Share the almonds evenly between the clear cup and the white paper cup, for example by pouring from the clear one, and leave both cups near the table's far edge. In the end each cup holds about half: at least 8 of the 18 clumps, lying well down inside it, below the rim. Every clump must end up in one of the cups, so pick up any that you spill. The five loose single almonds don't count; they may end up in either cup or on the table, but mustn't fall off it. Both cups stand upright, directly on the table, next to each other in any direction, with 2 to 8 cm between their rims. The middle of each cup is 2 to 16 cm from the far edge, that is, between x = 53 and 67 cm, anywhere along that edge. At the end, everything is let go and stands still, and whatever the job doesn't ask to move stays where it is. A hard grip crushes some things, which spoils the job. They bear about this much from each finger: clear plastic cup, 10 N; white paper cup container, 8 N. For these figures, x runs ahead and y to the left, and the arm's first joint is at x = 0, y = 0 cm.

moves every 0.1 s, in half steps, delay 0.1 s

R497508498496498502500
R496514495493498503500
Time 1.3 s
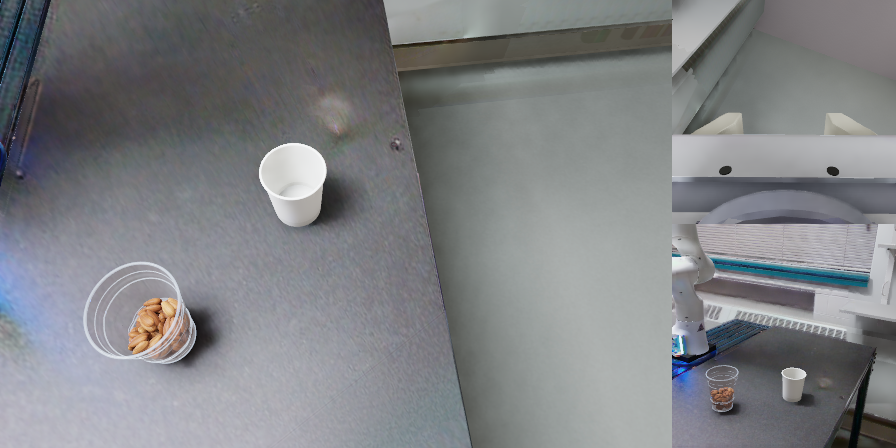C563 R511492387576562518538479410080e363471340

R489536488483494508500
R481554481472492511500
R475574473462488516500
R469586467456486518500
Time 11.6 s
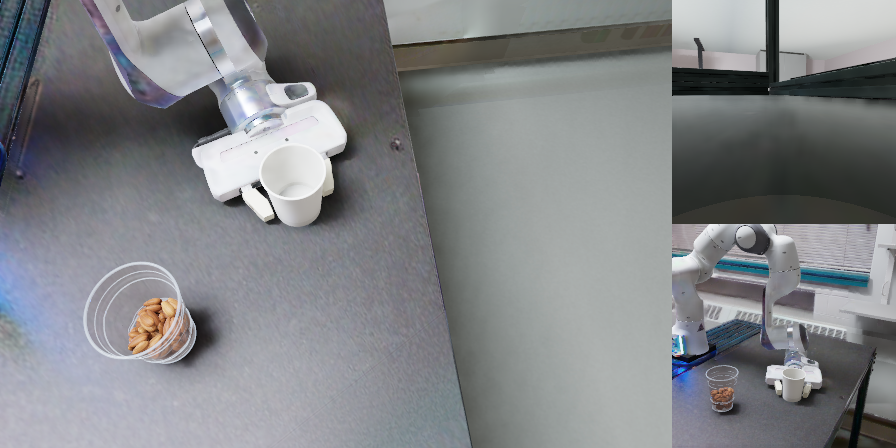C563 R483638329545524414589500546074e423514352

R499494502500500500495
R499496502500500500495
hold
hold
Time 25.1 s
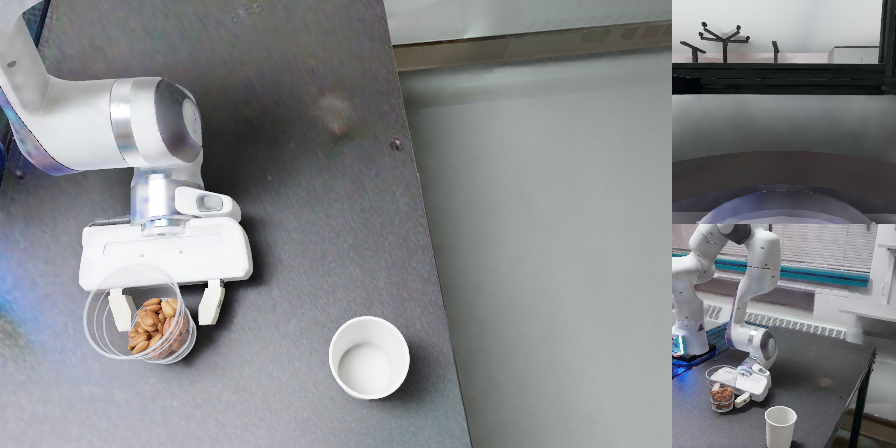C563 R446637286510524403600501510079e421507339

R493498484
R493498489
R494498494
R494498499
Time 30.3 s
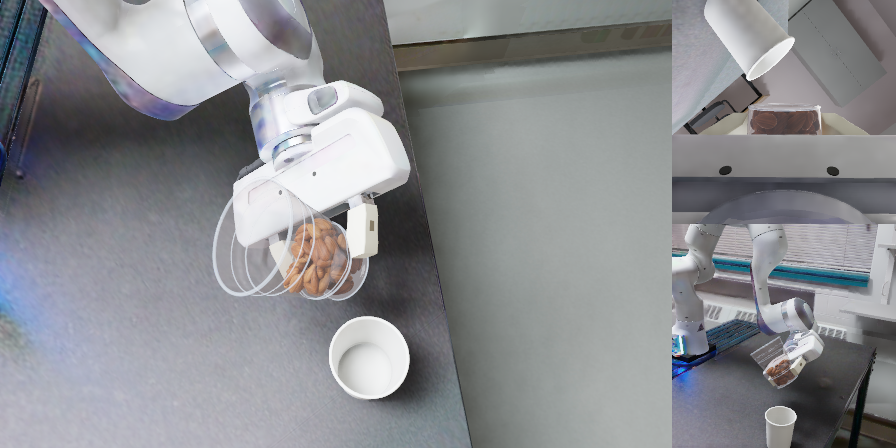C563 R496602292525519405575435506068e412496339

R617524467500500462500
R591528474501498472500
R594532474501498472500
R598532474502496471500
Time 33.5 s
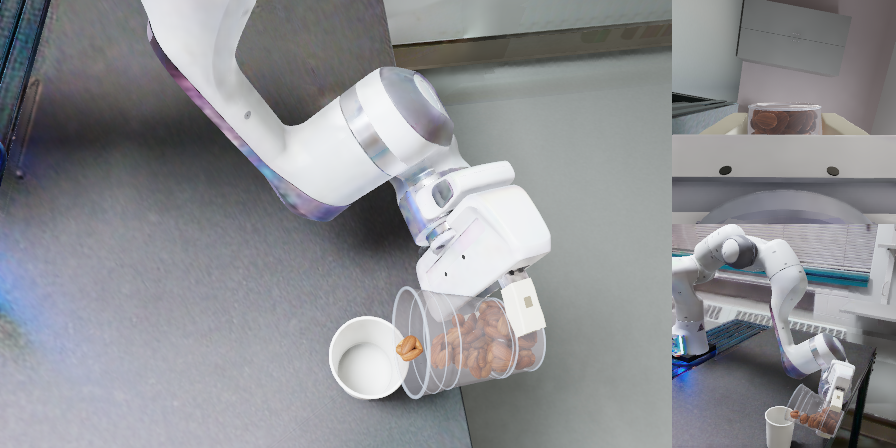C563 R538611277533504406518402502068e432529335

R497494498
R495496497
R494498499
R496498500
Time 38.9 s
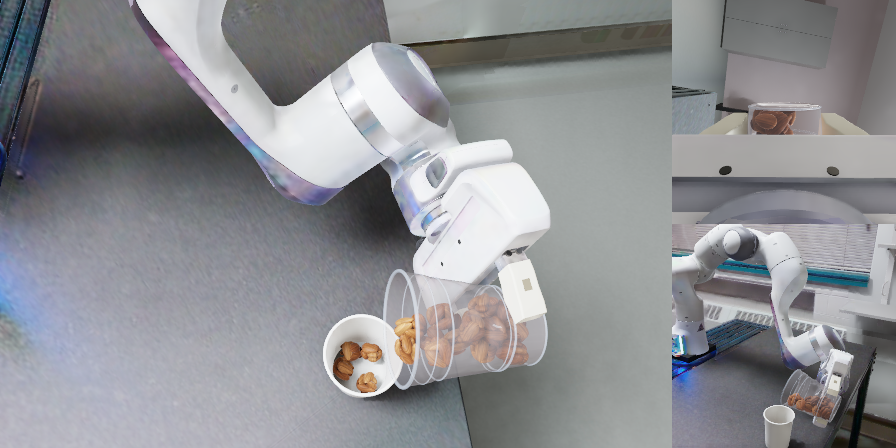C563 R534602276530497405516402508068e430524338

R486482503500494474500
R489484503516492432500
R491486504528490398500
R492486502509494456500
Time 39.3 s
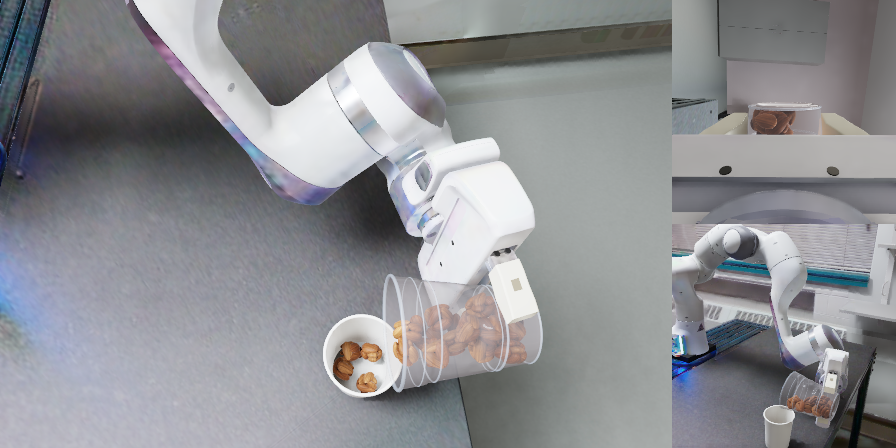C563 R533601276531496405491400502068e429523338

R492488502485500531500
R493488503475502562500
R495488504475502562500
R495490504483500539500
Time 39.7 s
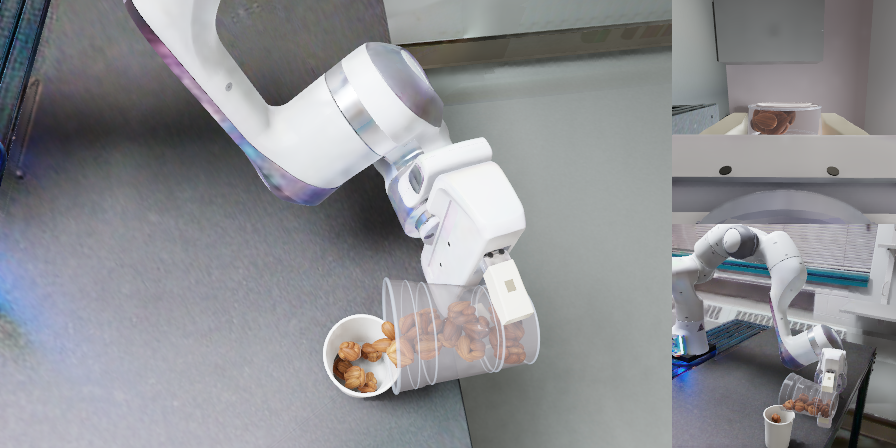C563 R533601276531495405502400506068e429523338

R495492504491500523500
R494494501495498511500
R494494501497498505500
R494494501
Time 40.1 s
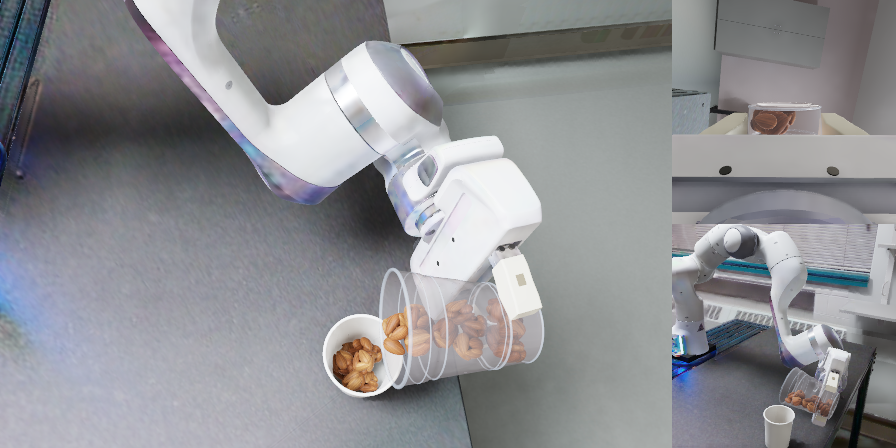C563 R533601276531494405514402511068e429522339

R496494502
R498494503
R498494503
R499496502
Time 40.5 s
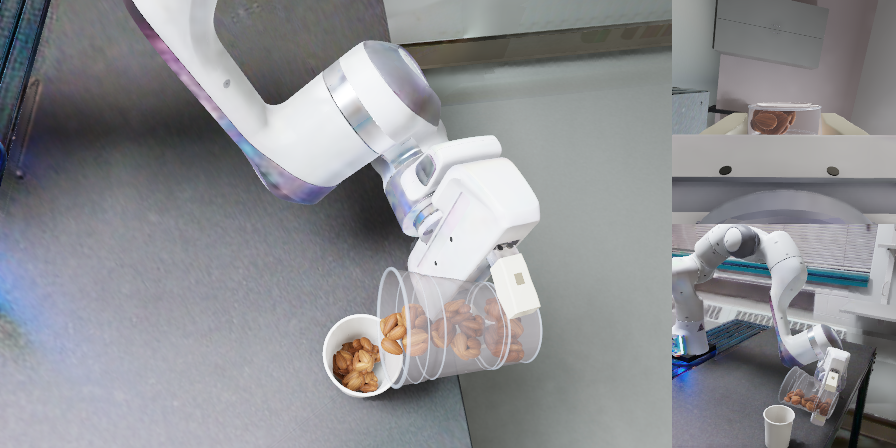C563 R532600277531493405514402512068e429522339

hold
hold
hold
hold
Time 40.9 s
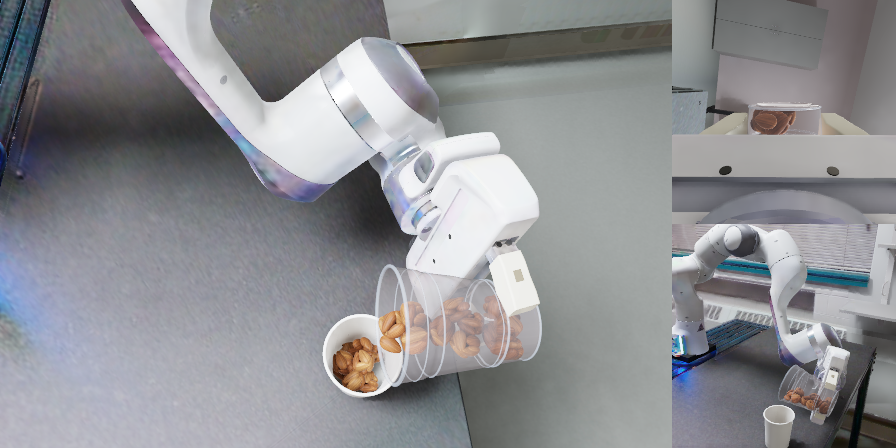C563 R532600277532493406515402512068e429521339

hold
R503502499506500487500
R501502498510498473500
R501502498523496432500
R501502498535494397500
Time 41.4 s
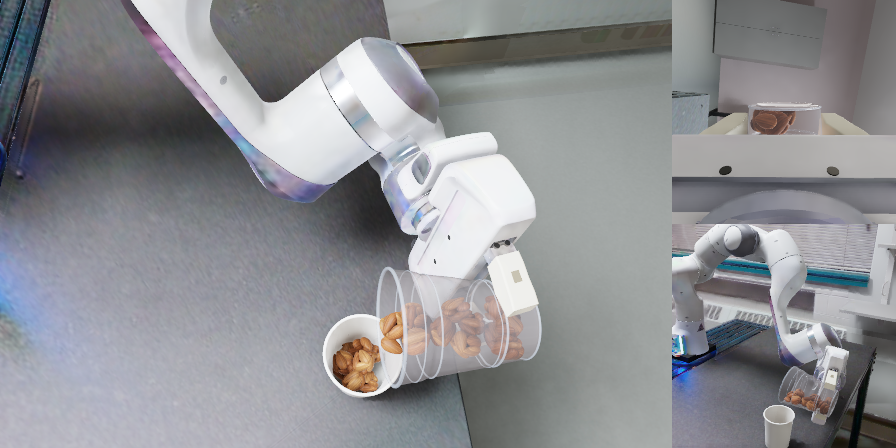C563 R532600277532493406507401509068e429521339

R501500498515498457500
R501500498490504531500
R499500497478506562500
R501500498478506562500
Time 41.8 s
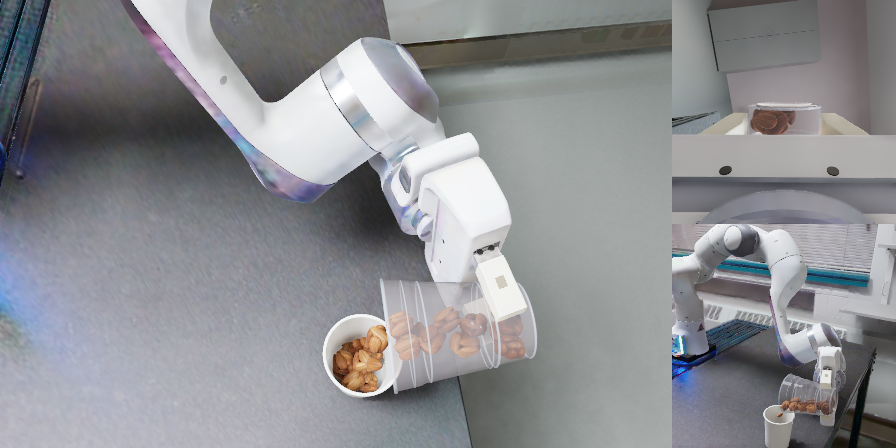C563 R532600277532494406492400504068e429521339

R501500498486504541500
R502502501492502524500
R502502501496502510500
hold
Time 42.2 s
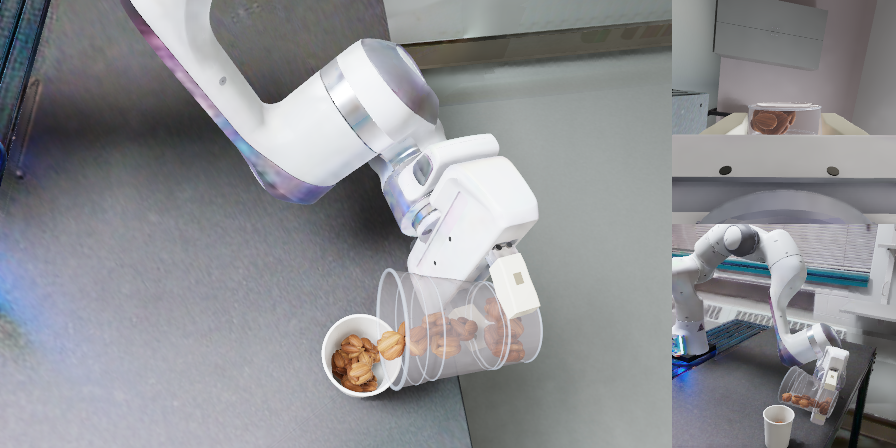C563 R532600276533494406514402511068e429521339

hold
hold
hold
hold
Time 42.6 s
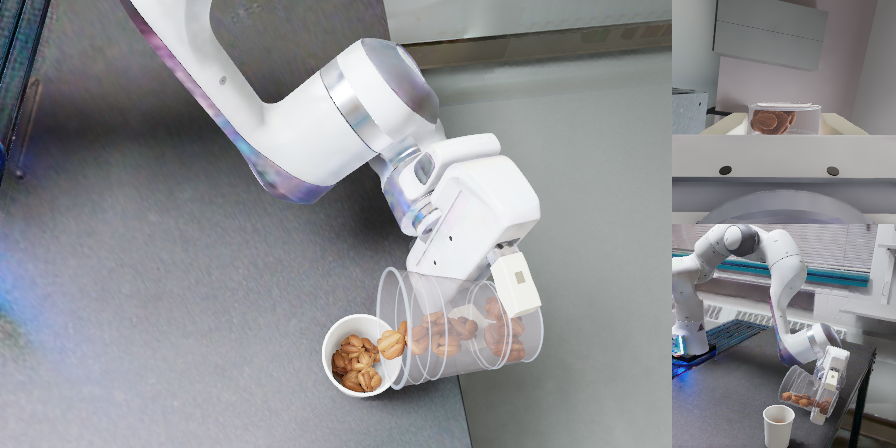C563 R532600277533493406515402512068e429521340

hold
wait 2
R498506503500502504500
R496508507500502507500
R489516514500502519500
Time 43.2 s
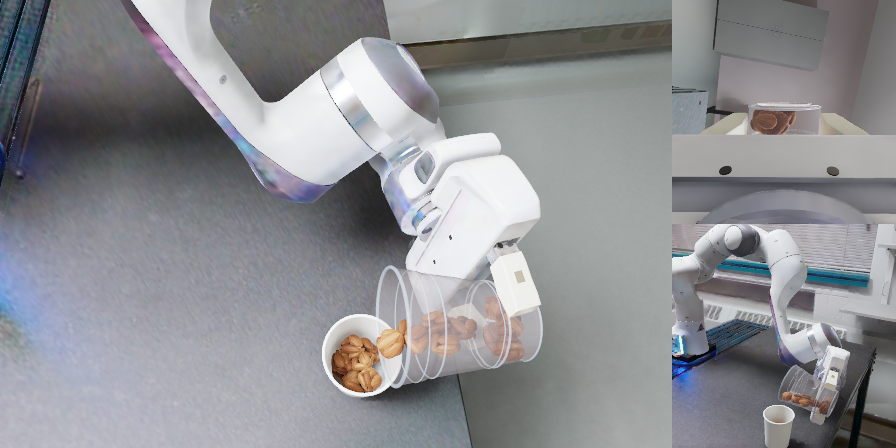C563 R532600277532494405516402512068e429521340

R483524520499502528500
R476534527499502539500
R470538533499502547500
R465538537502502550500
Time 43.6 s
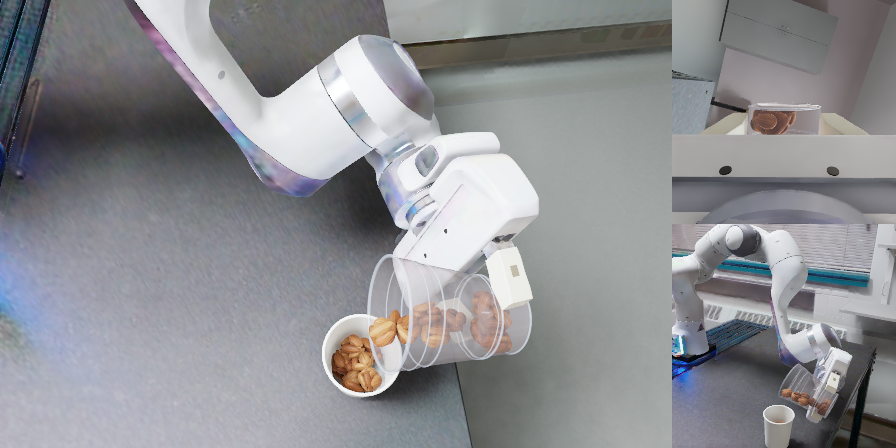C563 R530604280532498405533406513068e429521341

R463538541502502553500
R461536540502502553500
R459532540502502553500
R459530540502502553500
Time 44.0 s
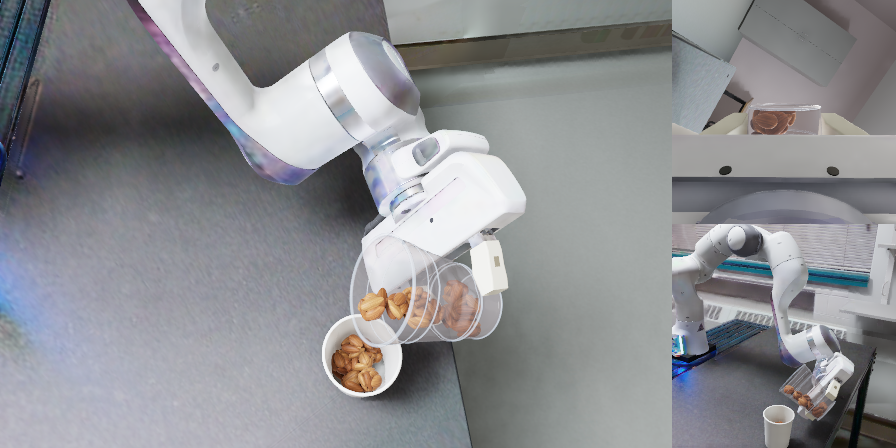C563 R526610285530504405554417513068e428521343

R459528540502504553500
R459528540503504556500
R459528540503504556500
R460528539502502553500
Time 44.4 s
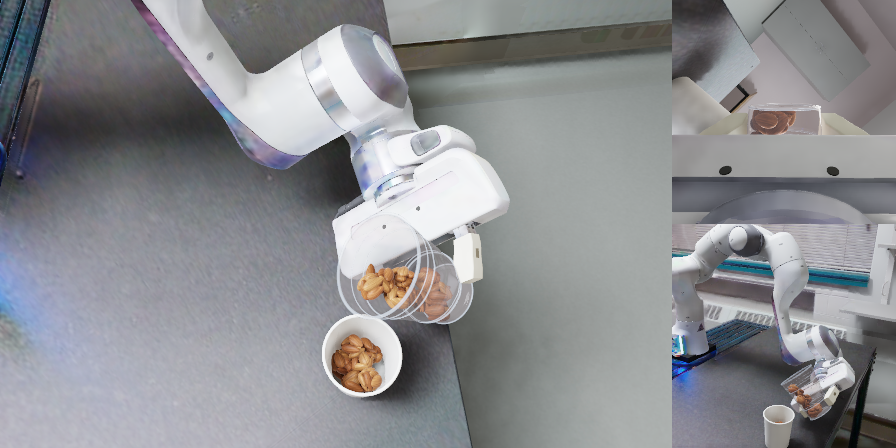C563 R521616291525512404577438512068e428521345

R460528539502502553500
R460528539502502553500
R460528539500504554500
R460526539500504554500
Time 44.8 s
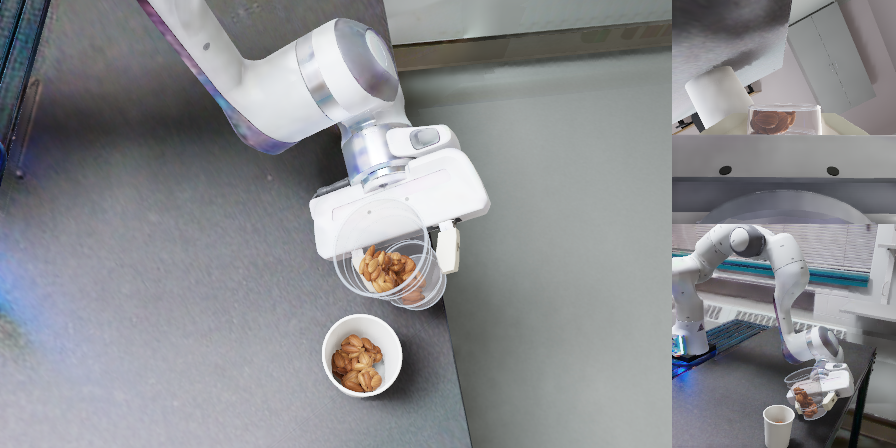C563 R516622297520519404591461512068e428521346

R460528539498504553500
R460532539497504550500
R461536537497504547500
R464540532496504537500
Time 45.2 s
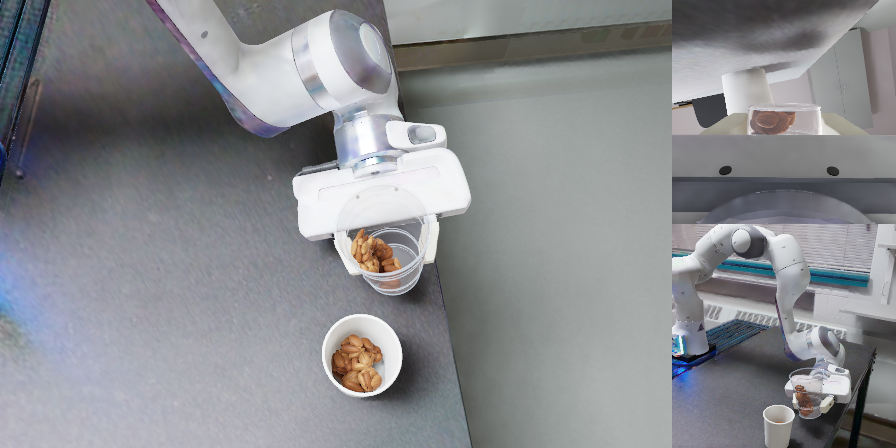C563 R512626302515524404598483511068e428521347

R469542528496504528500
R476538523496504518500
R482534517498504511500
R489526514497502505500
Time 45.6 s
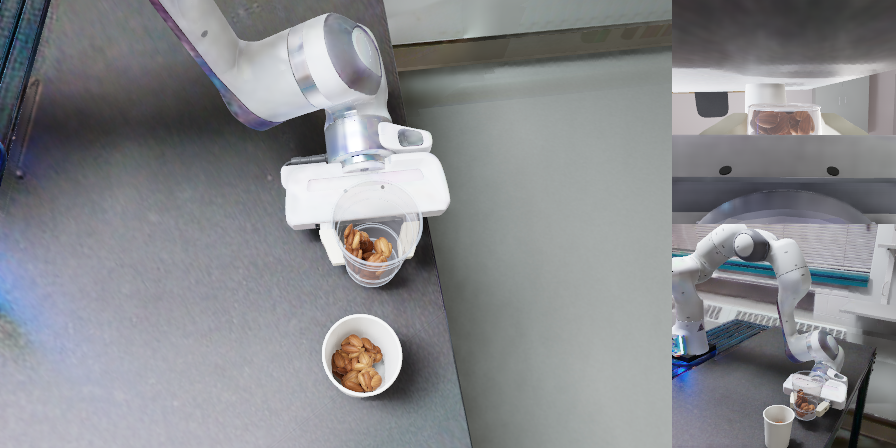C563 R507632306511525404599499511068e429524348

R494522510
R496518510
R496518510
R498518511
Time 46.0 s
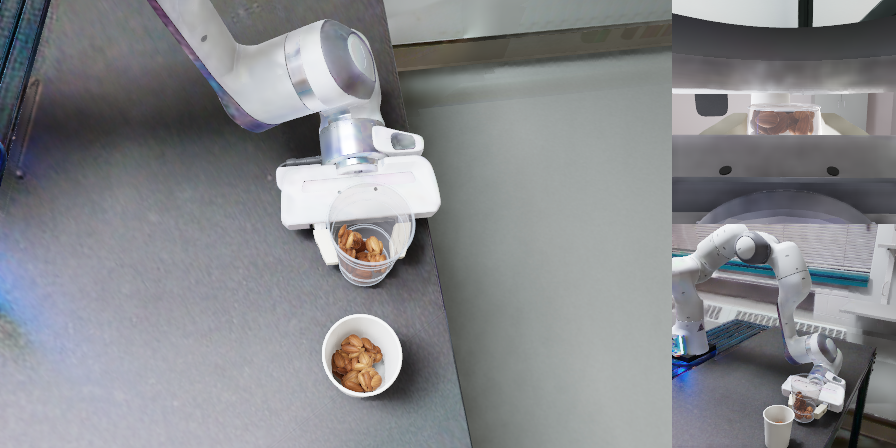C563 R505636307511525404599501511068e429526349

R498518511
R499514509498504496500
R501510506498506496500
R502506504498506496500
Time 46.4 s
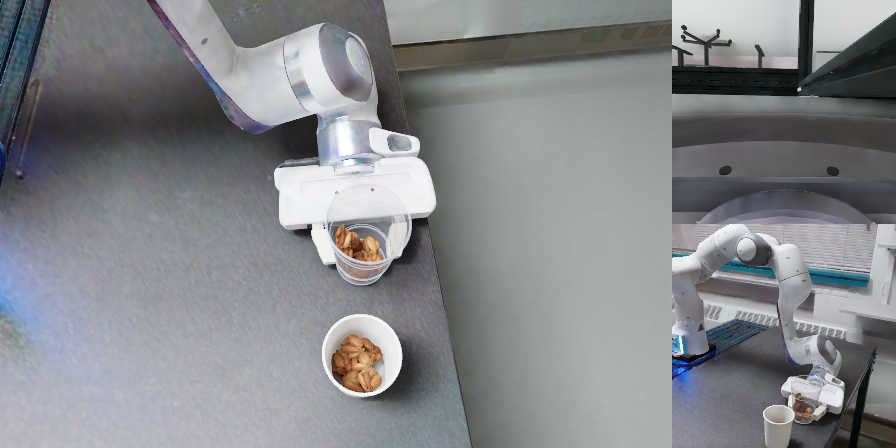C563 R504637308511525404599502512068e429527350

R503504502499504494500
R503502502498504496500
R503502502498504496500
R503504502498504496500
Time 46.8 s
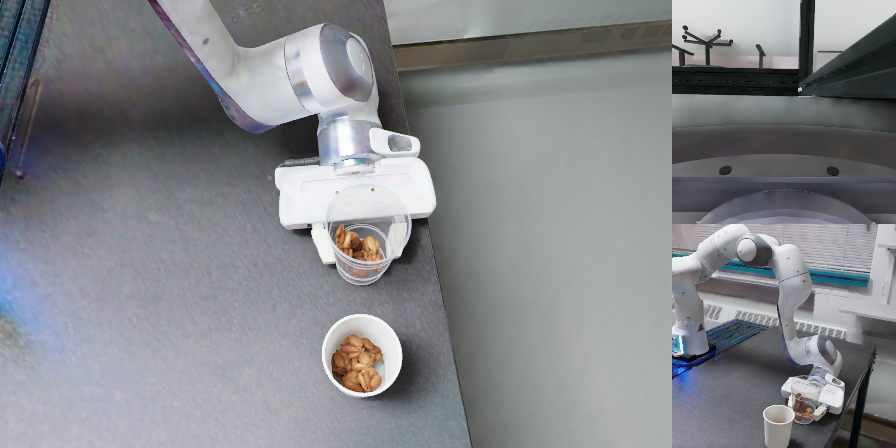C563 R505637308510525404599502511068e430527350

R502504501
R501506498
R499504497
hold
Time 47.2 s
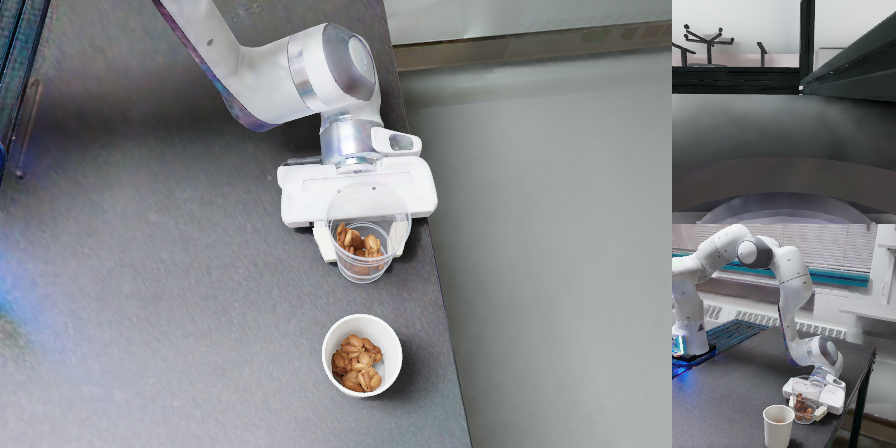C563 R505638309509524403600501509068e430528350

hold
hold
hold
hold
R499500502500500500512
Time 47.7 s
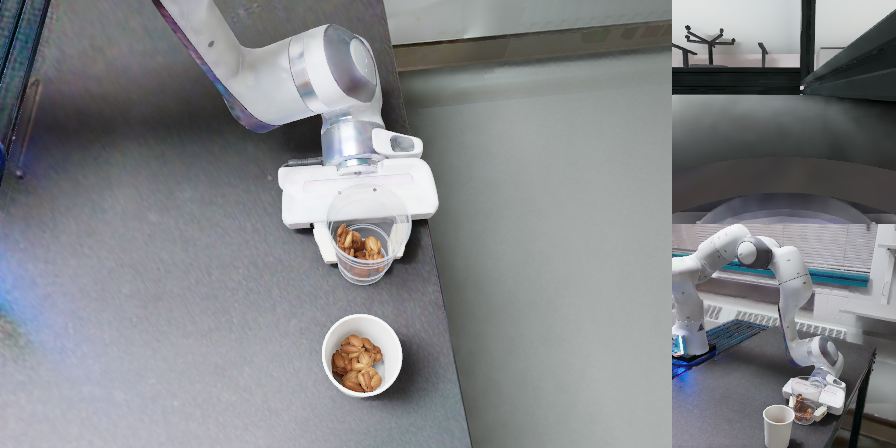C563 R505638308509524403600500509068e430529349

R498500503500500500512
R498498503500500500508
R500496504
R498494511
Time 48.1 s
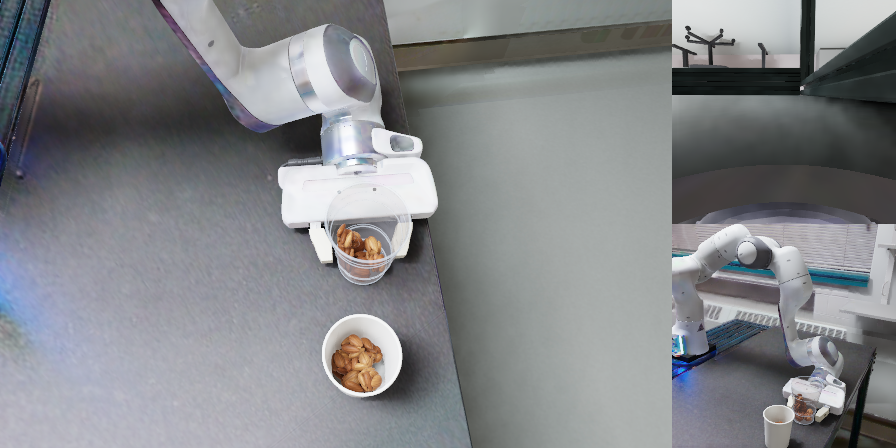C563 R505638309509524403600500509079e430529349

R497492517
R492488535
R490482550
R489470571
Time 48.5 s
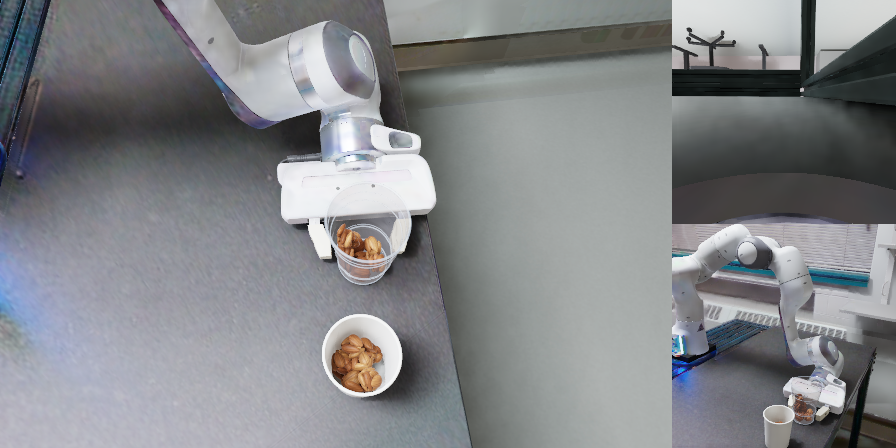C563 R504638311508525403600501509079e430528350

R487460586
R487436586
R488418580
R489394564
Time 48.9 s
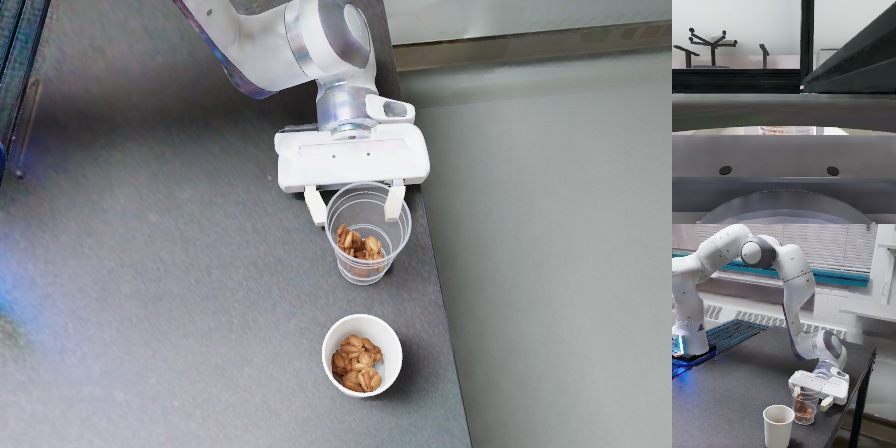C563 R503635323508524403600500509079e428527355

R487378548
R484402525
R482432510
R481462500
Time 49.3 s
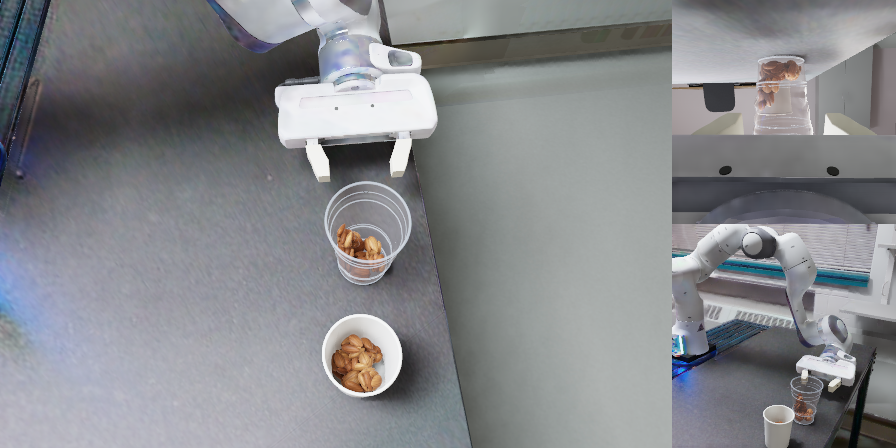C563 R504621331508524403600498508079e425519357

R480480495500498504500
R483488497
R491492499
R499492502
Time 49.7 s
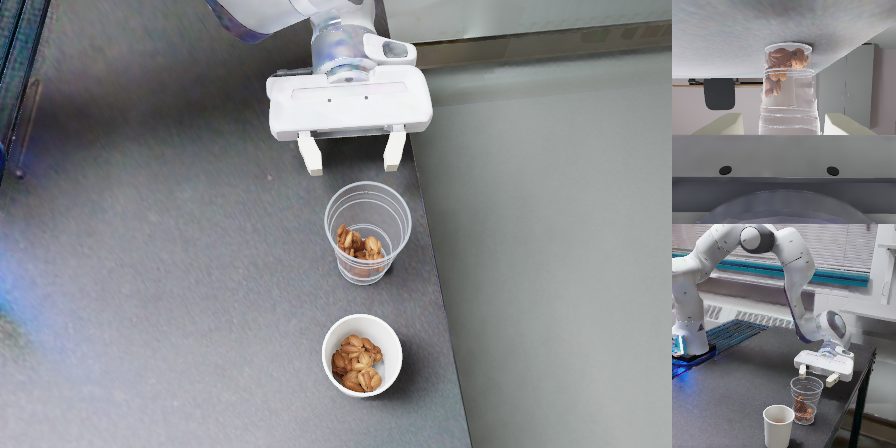C563 R501620331508524403600500508079e423516357

R503496502
R506498501
R506502499
R506504499
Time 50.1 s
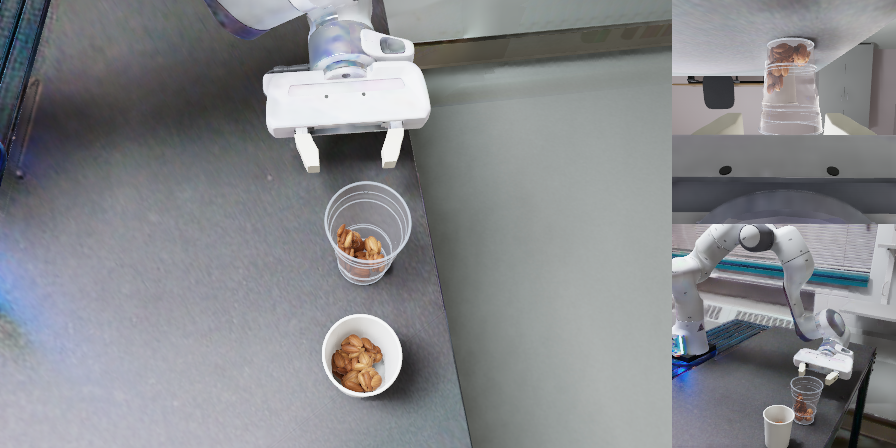C563 R501618331509523403600500509079e422515357

R504506500
R504504500
R502504501
hold
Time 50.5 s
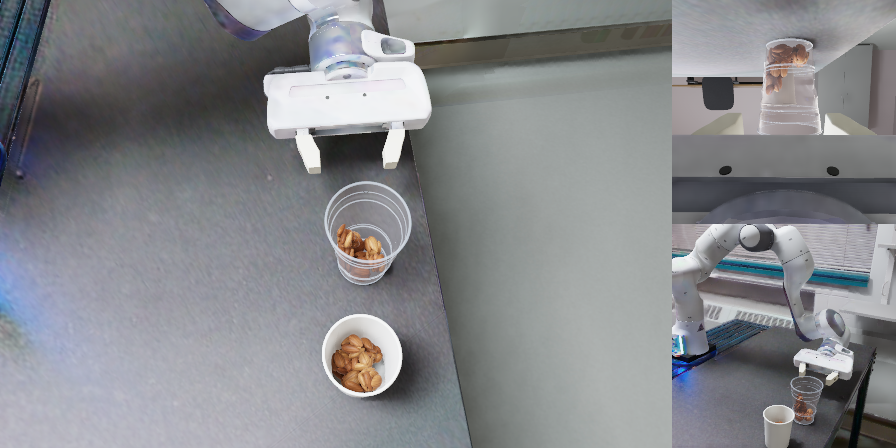C563 R501619331509524403600500509079e422515357

hold
hold
hold
hold
